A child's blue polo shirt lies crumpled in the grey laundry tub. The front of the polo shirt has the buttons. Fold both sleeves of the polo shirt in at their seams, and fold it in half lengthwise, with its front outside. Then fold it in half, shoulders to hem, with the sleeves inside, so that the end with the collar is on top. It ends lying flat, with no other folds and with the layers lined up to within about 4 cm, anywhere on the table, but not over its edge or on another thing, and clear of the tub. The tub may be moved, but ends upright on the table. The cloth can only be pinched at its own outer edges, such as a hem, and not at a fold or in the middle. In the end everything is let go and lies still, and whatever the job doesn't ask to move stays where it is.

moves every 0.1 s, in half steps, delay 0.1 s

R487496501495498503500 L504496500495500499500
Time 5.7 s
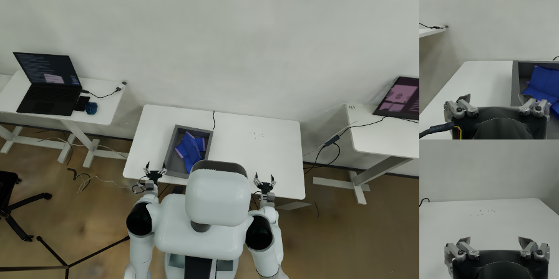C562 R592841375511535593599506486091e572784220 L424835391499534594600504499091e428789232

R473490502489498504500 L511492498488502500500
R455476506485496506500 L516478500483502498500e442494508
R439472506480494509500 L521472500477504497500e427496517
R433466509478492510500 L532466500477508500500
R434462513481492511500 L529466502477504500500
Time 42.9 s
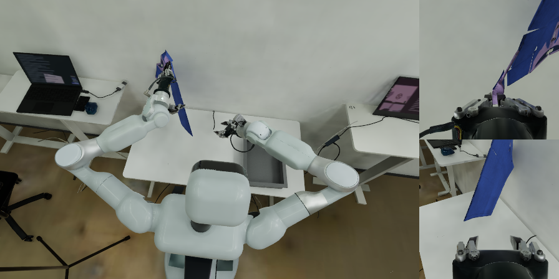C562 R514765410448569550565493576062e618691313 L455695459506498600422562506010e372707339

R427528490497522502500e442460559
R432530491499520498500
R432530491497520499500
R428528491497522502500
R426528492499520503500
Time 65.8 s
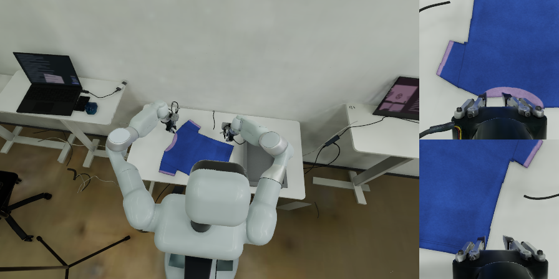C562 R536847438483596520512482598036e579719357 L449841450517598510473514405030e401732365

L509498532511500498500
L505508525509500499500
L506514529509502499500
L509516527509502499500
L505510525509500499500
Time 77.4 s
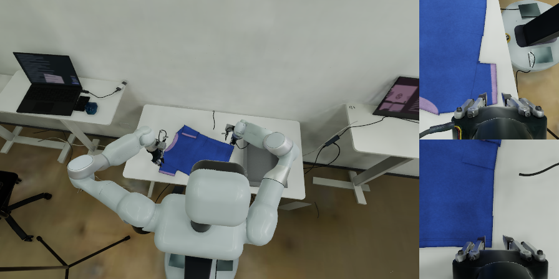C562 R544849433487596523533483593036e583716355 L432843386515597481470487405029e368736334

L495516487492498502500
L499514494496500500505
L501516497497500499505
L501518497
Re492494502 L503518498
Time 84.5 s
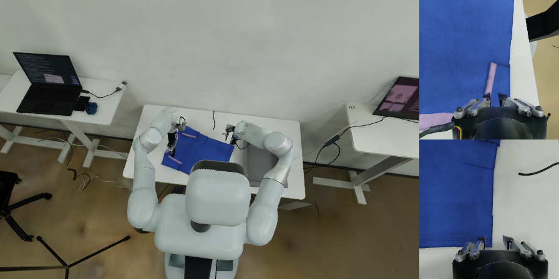C562 R544849433487596523534482592036e583716355 L446856408500585448473450418018e428741373

L500500500500500500510
hold
hold
hold
hold
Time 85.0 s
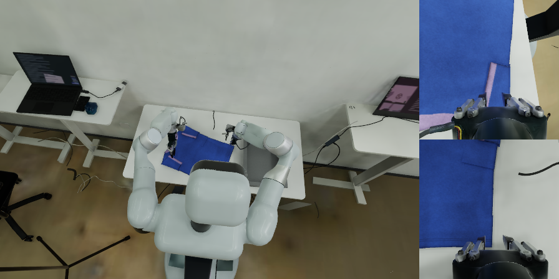C562 R544849433487596523534482592036e583716355 L446856408499585448473449418029e429740373

L499480510
L499460519
L499444538505502501500
L500442544507504500500
L504458530
L514476531509504499500
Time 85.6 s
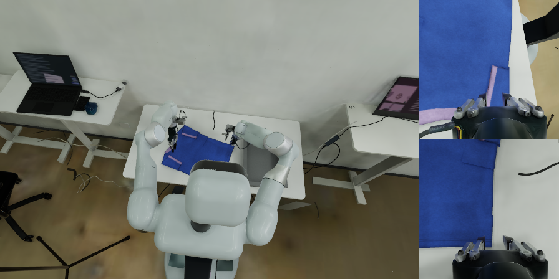C562 R544849433487596523534482592036e583716355 L448846414502587450472453417029e434732375

L524484541515504498500
L543488546521504492500
L551494544523506491500
L550496538521506492500
L551496540521506492500
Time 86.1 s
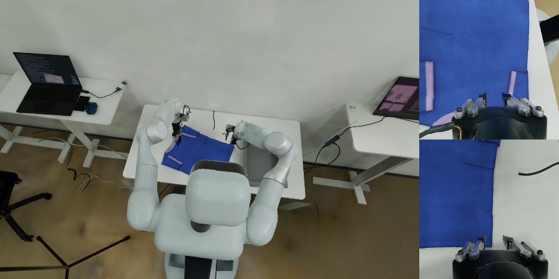C562 R544849433487596523534482592036e583716355 L457843426505594466467469411029e436724376

L551496540521506492500
L551496540521506492500e488486500
L551496540521506492500e486490499
L558496540521504488500
L553496539523506491500
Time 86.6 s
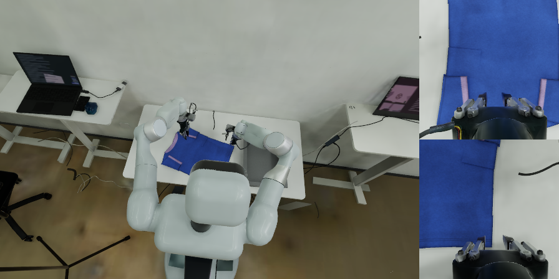C562 R544849433487596523534482592036e583716355 L470843438511598485461491408029e436720376

L551496540522506494500
L553496539522506494500
L551498540522506494500e493508500
L546500535520506495500e488514500
L548502530517504493500
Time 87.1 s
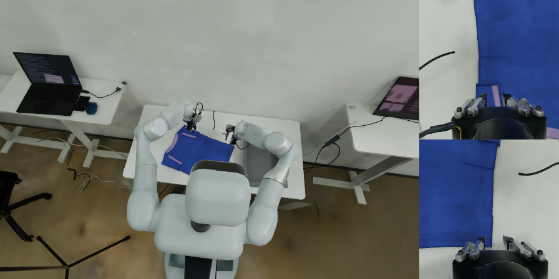C562 R544849433487596523534482592036e583716355 L482842450516599507456513411029e437718376

L532502519511504496500
L521512513508502498500
L515520510506502499500
L513522506504502500500e494528501
L510516508504502500500e490528499
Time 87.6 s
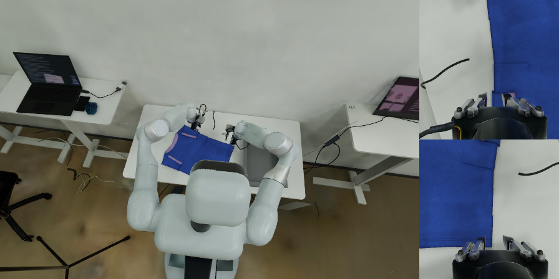C562 R544849433487596523534482592036e583716355 L489844455519597516455523414029e438721376

L508514502501500497505
L501514502501500497505
L498514501
L498514501
L498512501
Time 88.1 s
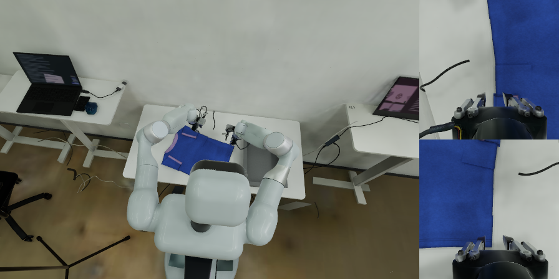C562 R544849433487596523534482592036e583716355 L490848455520596517455524414034e437726376

L500506500
Le493512500
Le493510500
hold
hold
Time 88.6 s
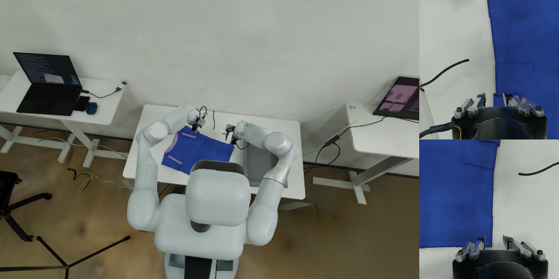C562 R544849433487596523534482592036e583716355 L490849456520596517454525414034e436728376

hold
R499508503 L500510500
R498518504 L503518501
R495532507499498498500 L507532500498500501500
R492538510499496498500 L510538501
R493528504 L505528501
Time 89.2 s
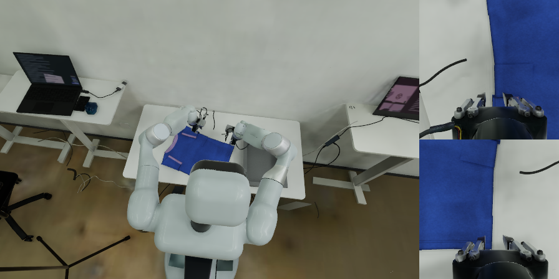C562 R543853434486596523534482592036e581719356 L491854456520597516455524414034e438732376

R497526502500498500495 L504522502e507536496
R497524506500498500495 L505520504499502503500e509538495
R499524505 L509524499
R498520504e500528500 L509518504
R498514501e505524497 L504510502
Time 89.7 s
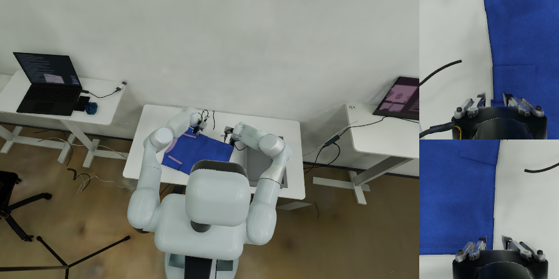C562 R542859435486596523532483593031e578724357 L492860456519597515454523414034e441740375

R498512501 L501510502500500500496
R500512504 L503512501
R499514505 L504514500
R495510503 L503510501
R496506500500498500489 L503506501500500500489e500518496
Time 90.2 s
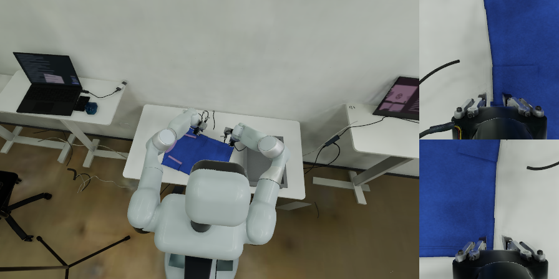C562 R542863436486596523533483593031e578728357 L493862456519597515454523414031e443743374

R498504501500498500489 L502506499500500500490e497518495
R498502501500498500472 L503506498499498498473
R498502501500498500478e505508497 L497504499498500501478
R500500500499500498489e505508497 L499502498498500501489
R502500499500502500489 L503500501500500500490
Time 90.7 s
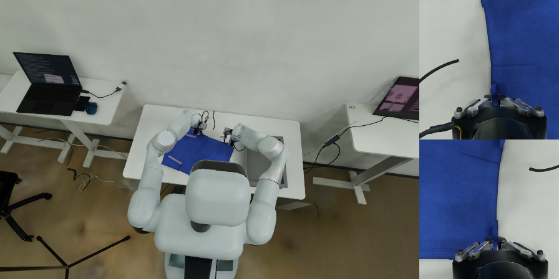C562 R542863436486596522531483593012e578730357 L493863456519597515454522414011e444746373

R501500502500500500489 L502500499500500500490
L502500499500500500490
hold
hold
hold
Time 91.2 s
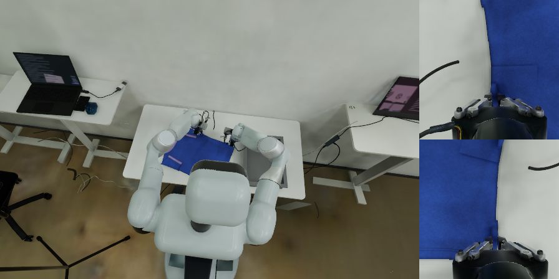C562 R542863436486596522532483593012e579730357 L493863456519597515454522414011e444746373

hold
hold
hold
R509492520506500499490 L505492516505500497490
R517484541511500496490 L511484531513500495490
R522480550513500495490 L514480536515500494490
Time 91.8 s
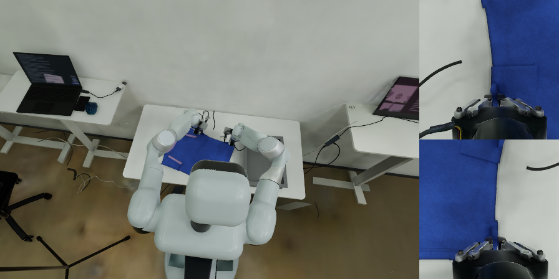C562 R543863438487596524531481593012e579730356 L494863458520596518454525415011e443745373

R521478552515500494490 L515480533513500495490
R510468524513500495490 L506470510511500496490
R497456495511500496490e536470486 L497458488509500495490
R489434469513498495490e558448476 L489436465512502493490e388442498
R480416458516500495490 L492422451517504493490e373438489
